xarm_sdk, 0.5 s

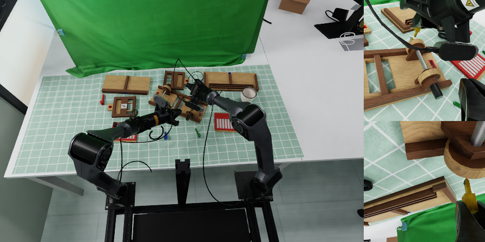R 471 -87 93, 61 -19 -77, 45 88 14, 9. L 315 33 147, 49 -76 -43, -72 -63 29, 0. Camera -170 45 951, 48 -3 -88, -5 -100 1
right.set_servo_cartesian([471.3, -87.0, 92.8, 169.7, 38.7, 146.7])
right.set_gripper_position(81)
left.set_servo_cartesian([314.7, 32.8, 146.7, 146.4, -58.8, -19.5])
left.set_gripper_position(0)

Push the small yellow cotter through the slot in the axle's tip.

right.set_servo_cartesian([470.4, -84.4, 88.1, 170.2, 38.3, 148.2])
right.set_gripper_position(0)
left.set_servo_cartesian([314.9, 32.9, 146.8, 146.3, -58.8, -19.4])
